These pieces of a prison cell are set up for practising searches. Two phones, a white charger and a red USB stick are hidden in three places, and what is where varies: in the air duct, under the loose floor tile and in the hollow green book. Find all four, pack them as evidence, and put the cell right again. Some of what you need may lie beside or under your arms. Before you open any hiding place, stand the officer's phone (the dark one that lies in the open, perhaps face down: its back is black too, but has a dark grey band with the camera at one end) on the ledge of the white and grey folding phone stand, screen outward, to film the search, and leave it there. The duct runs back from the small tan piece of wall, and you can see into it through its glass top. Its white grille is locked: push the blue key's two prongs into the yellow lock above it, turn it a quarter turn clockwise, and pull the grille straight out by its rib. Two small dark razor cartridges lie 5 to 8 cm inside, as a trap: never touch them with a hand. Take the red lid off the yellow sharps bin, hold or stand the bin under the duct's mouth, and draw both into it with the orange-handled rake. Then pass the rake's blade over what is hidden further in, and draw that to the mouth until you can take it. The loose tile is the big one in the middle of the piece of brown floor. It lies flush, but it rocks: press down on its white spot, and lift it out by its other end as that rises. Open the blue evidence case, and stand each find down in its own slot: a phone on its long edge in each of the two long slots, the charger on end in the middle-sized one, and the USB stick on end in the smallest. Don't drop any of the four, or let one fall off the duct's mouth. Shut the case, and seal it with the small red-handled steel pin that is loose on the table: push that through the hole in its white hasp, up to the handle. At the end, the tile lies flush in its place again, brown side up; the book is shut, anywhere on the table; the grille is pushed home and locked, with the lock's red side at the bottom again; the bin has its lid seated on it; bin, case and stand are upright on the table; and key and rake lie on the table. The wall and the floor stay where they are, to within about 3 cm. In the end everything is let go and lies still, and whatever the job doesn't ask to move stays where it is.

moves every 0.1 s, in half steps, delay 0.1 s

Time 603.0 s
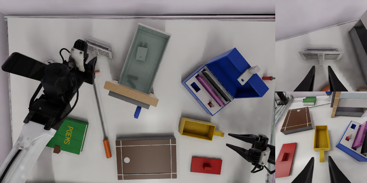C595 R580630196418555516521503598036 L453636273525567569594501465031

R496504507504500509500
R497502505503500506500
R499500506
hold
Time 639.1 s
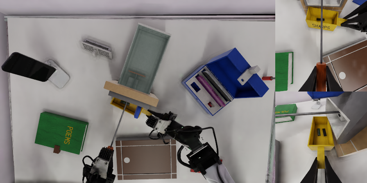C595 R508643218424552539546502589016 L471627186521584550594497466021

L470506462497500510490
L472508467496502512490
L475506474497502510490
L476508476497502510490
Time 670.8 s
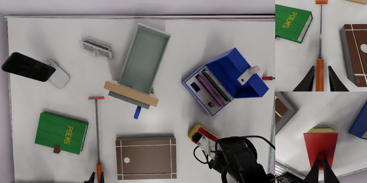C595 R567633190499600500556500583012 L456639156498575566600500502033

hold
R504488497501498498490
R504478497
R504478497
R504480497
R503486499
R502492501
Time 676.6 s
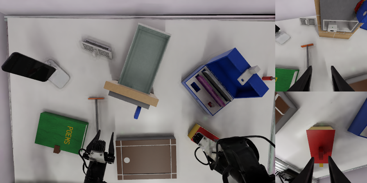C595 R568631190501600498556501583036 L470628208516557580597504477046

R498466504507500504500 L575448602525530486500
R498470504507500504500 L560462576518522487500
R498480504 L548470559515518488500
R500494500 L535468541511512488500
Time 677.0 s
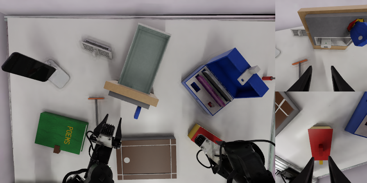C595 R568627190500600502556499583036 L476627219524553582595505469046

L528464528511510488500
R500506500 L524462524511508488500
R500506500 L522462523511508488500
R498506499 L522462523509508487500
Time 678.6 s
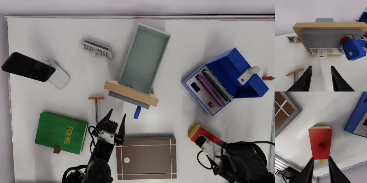C595 R568627190500600501556499583036 L480623223531547583593501464046

L502510513
L509516527500502500500
L512524538
L511526540
L511520535502504501500
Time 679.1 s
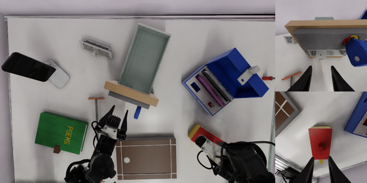C595 R568627190500600501556499583036 L482627227531548582593501464046

L512508529
L512502524504504497500
L510500521
L506502519
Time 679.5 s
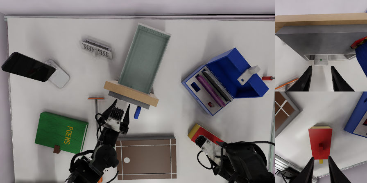C595 R568627190500600501556499583036 L484629231532547582593502463046

L504504518
L506504519
L504502518
L502500513
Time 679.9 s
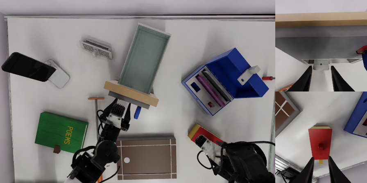C595 R567627190500600501556499583036 L484630234531547583593502464046

L501500507
L500498504
L500498504
L498496504
L498498504
L498496504
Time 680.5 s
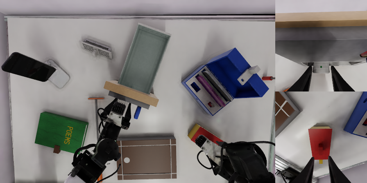C595 R567627190500600501556499583036 L484630234532547582593501463046

hold
hold
hold
hold
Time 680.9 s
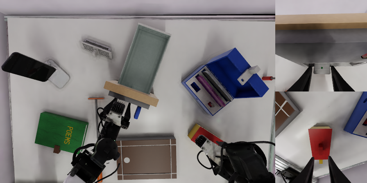C595 R567627190500600501556499583036 L484630235532546583593501463046

L501500498500500500477
L501500498500500500477
L501500498500500500484
L501500498500500500490
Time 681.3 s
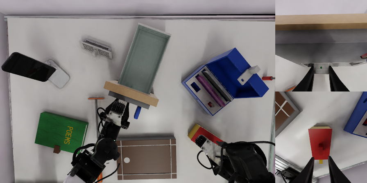C595 R567627190500600501556499583036 L484630235532546583593501463034

L501500498500500500490
L501500498500500500490
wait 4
R487488507498508508500 L495496488
R474476516495514518500 L491492477
R462448530490526533500 L479494446
R453420543486534545500 L465496416
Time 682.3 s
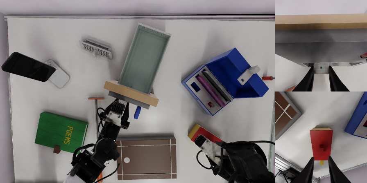C595 R564625192494600500558503581036 L484630234533545583593501463034

R455400544480542551500 L445488390500502500490
R456392536476542555500 L432480384502504496490
R457388523469540556500 L435450383513512484490
R458384516465538558500 L450406388528522467490
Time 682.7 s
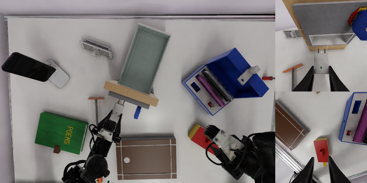C595 R559611202469595500570523568036 L473633216533549580592503460034

R459380515462536559500 L524372406539530455490
R458376512461536561500 L590358423546536450490
R450382505460532560500 L648364442546538452490
R443388502457530561500 L658382447541536456490
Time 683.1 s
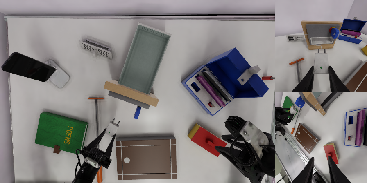C595 R554594209444583497570549552036 L479617202553527580584493447034

R433408494459524557500 L658398469534530461490
R427422493462522552500 L655402484533526463490
R426448491467516542500 L640408496529524466490
R422464493475512534500 L625416502527524469490
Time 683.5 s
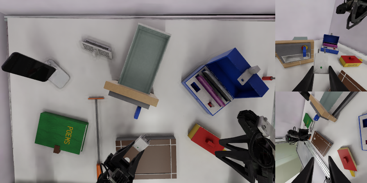C595 R547585209427568492562571533036 L504605199567505574574488434034

R430480495485508524500 L601430510525520474490
R439494495493504519500 L584440512520518479490
R461492498498502512500 L563454508515516483490
R478480500503502511500 L549464505513516489490
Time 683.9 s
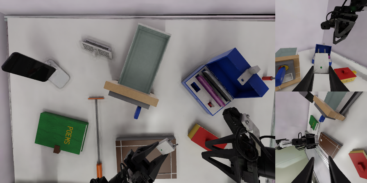C595 R539588208423562489559577525036 L517597203572490568567487427034

R485468499506500510500 L530476500509512491490
R487468495506498510500 L517486498506508497490
R489468492506498510500 L509492496504504497490
R489468492506498510500 L506492497
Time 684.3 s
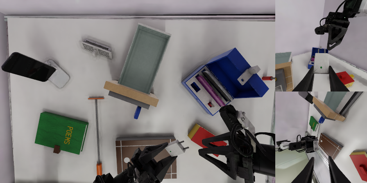C595 R538587209422562490558578524036 L521595203575486565564487424034

R489470492505498507500 L505492498
R491474491504498505500 L504494500
R496480491 L504494500
R500486496
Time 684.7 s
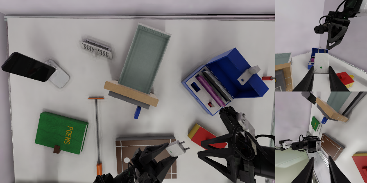C595 R537585208420559490556579526036 L521594203575485565563487424034

R502492501
R502496501
hold
hold
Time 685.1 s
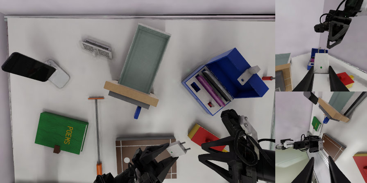C595 R537584208420559491555579527036 L521594203575484564563488423034

hold
hold
R502504501
R502506501
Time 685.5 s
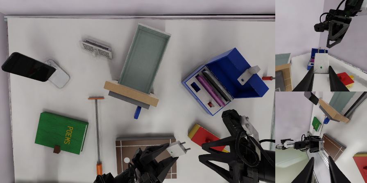C595 R536583208420559491555579527036 L521594203575484564563488423034

R502506501
R502506501
R502506501
R502506501
R501506503
R483518502
R463532501
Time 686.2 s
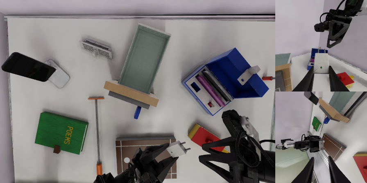C595 R537583208420559491555579527036 L521594203575484564563488423034

R448542500501498498500
R439550500
R450538505
R463534510507500499500
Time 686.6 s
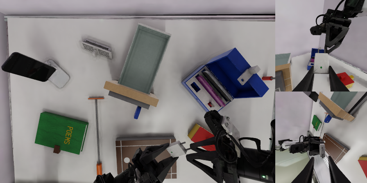C595 R528588206420559488554580527036 L521594203575484564563488423034

R479526514505502498500
R489520512
R494518511
R496518507
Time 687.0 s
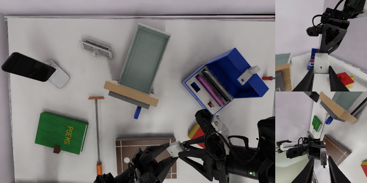C595 R527589207420558489554580527036 L521594203575484564563488423034

R496518507
R497518505
R495518504
R496516503
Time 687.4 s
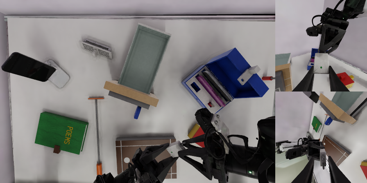C595 R526590208420559490555579528036 L521594203575484564563488423034

R499510502
R499506502
R502504501
hold
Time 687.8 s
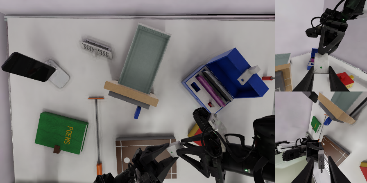C595 R526591208420560490555578528036 L521594203575484564563488423034

hold
R500502500500500500471
R500502500500500500471
R500502500500500500481
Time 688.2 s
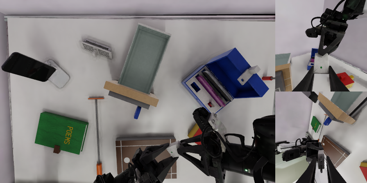C595 R526591208420560490555578529015 L521594203575484564563487423034

R500502500500500500493
R500502500500500500493
R500502500500500500493
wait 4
L498498499500500500516
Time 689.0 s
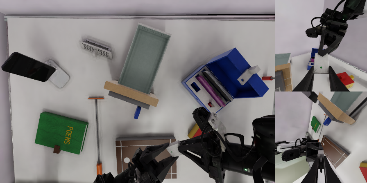C595 R526591208420560490555578529015 L521594203575485564563487424034

L498498499500500500516
L498498499500500500513
R500496500 L498498499
R500496500
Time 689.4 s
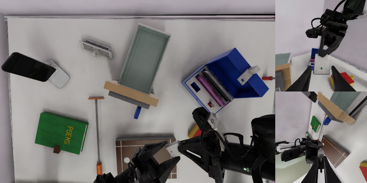C595 R526592208421560490555578528014 L521594203575485564563487424048

R500496500
R500496500
R500496500
R500496500 L485502485
R500496500 L471506474
R512506515508498493490 L458510464
R522518532516498486490 L452498457
R542536558530496473490 L459472461506500492500
R558556580540494462490 L467460465507500490500
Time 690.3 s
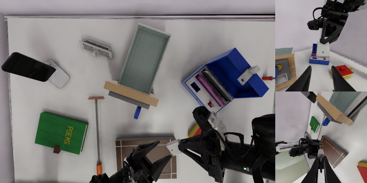C595 R527592210423564493558574533014 L515601199576490565564488424048

R572570592546494454490 L479460476507500490500
R584576598551494450490 L486470484505500494500
R588574600552494448490 L491476486504500493500
R583566604556492448490 L492480489
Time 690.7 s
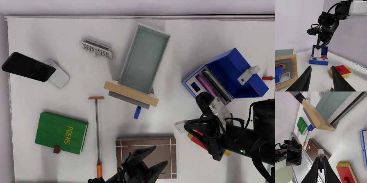C595 R536603222438579505571553547014 L514599197576487564563488423048

R578560610560490450490 L492480489
R577556612559490452490 L494482490
R573552603554492456490 L494484490
R570556595546494459490 L497484492
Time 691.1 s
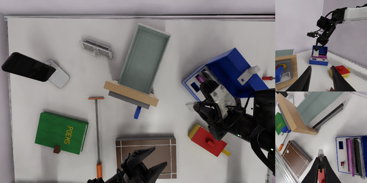C595 R545610234455586523576523560014 L513597196576486564563488423048

R558562575535496467490 L497490496
R545562562529496475490
R532556543521498482490 L498504504
R523546534515498488490 L498506504
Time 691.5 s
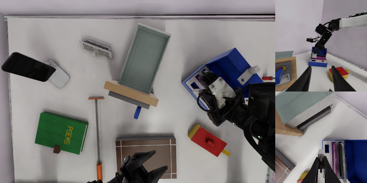C595 R550619241466588533577506564014 L513595196576484563562488423048

R517526532513500493490 L499506502
R514516525509500496490 L499506502
R514512521506500497490 L499504502
R514514516 L501504503
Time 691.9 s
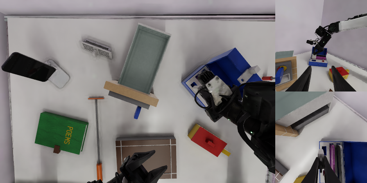C595 R551620243467587536577503564014 L513596196575484564563488423048

R515514515 L501504503
R515514515 L501504503
R514512512 L501504503
R511508508 L501504503
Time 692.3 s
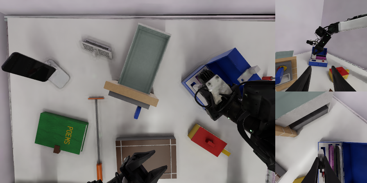C595 R552622244468587536577501564014 L513596196575484564563488423048

R505502503
hold
hold
hold
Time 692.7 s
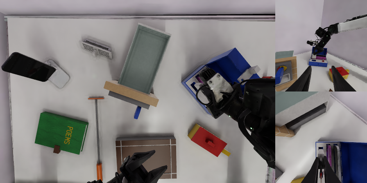C595 R553623245469587537577500564014 L513596196575484564563488423048

R496498498
R496498498
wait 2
R498508499
R498516499
R500520500
R499520502
R497516505
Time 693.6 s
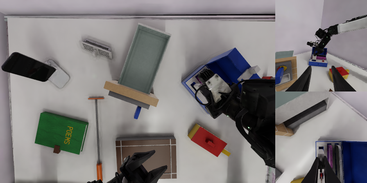C595 R553625244469588536577501564014 L513596196575484564563488423048

R497518505
R497520505
R497516505
R495512504
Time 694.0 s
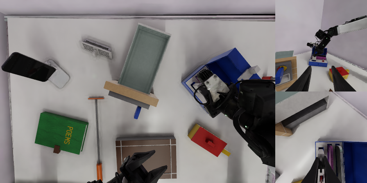C595 R553627244469588537577501564014 L513596196575484564563488423048

R498508504
R499506502
R499506502
R499506502
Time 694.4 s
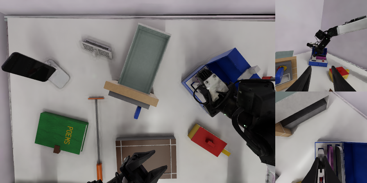C595 R553628244468587537577500564014 L513596196575484564563488423048

R499506502
R500504500
hold
hold
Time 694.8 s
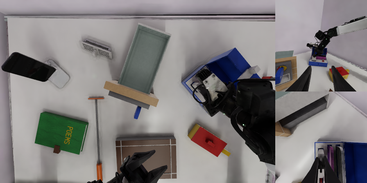C595 R553628245469587537577501564014 L513596196575484564563488423048

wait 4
R498486499
R496474498501502498490
R498474499
R500476500
R497480501
R496486503
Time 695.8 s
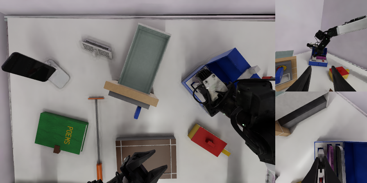C595 R553629244470588537577500564014 L513596196575484564563488423048

R496490503
R495494502
R496494503
R495494502
R495494502
R496496500
R496496500
R496496500
R496496500
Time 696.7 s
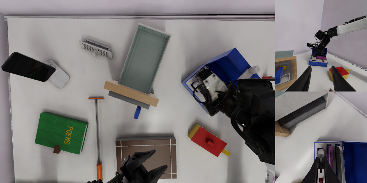C595 R553628245470588537577500563014 L513596196575484564563488423048

R496496498
R496496498
R496496498
R496496498
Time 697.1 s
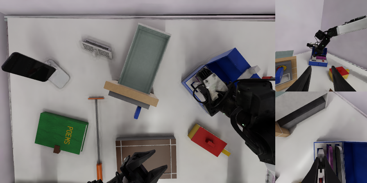C595 R553628245470588537578500563014 L513596196575484564563488423048

R498496499
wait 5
R500502500
R499506502502498501490
R499510502
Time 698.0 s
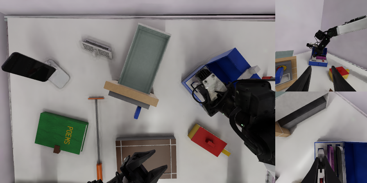C595 R553629244470588537577500563015 L513596196575484564563488423048

R499510502
R496512503
R496512503501498503490
R496508503
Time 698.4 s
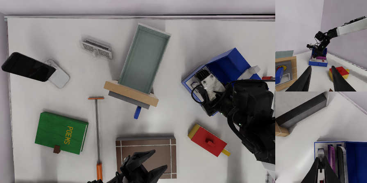C595 R553631244470588537577500563015 L513596196575484564563488423048

R496506503
R497506501
R497504501
R497504501
